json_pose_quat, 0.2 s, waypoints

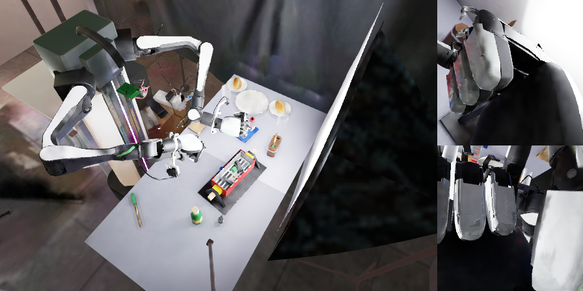R 370 -77 151, -36 21 -91, -53 -85 2, 21, tips 33 93 71, 35 45 76, 22 74 4, 40 70 -7, 51 71 -24. L 485 239 124, 23 57 -79, 97 -16 17, 19, tips 36 -91 81, 36 -45 82, 20 -70 21, 33 -71 6, 48 -69 -7. Camera 799 -554 1161, -28 49 -83, 87 50 0
{"right": {"position": [0.370, -0.077, 0.151], "rotation": [0.051, -0.938, 0.273, 0.207], "gripper": 0.021, "thumb": [0.033, 0.093, 0.071], "index": [0.035, 0.045, 0.076], "middle": [0.022, 0.074, 0.004], "ring": [0.040, 0.070, -0.007], "little": [0.051, 0.071, -0.024]}, "left": {"position": [0.485, 0.239, 0.124], "rotation": [0.142, -0.705, -0.631, -0.291], "gripper": 0.019, "thumb": [0.036, -0.091, 0.081], "index": [0.036, -0.045, 0.082], "middle": [0.020, -0.070, 0.021], "ring": [0.033, -0.071, 0.006], "little": [0.048, -0.069, -0.007]}}

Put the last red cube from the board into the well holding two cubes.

{"right": {"rotation": [0.051, -0.938, 0.273, 0.206], "gripper": 0.026, "index": [0.035, 0.046, 0.076]}, "left": {"position": [0.486, 0.234, 0.115], "rotation": [0.139, -0.708, -0.628, -0.292], "gripper": 0.000}}
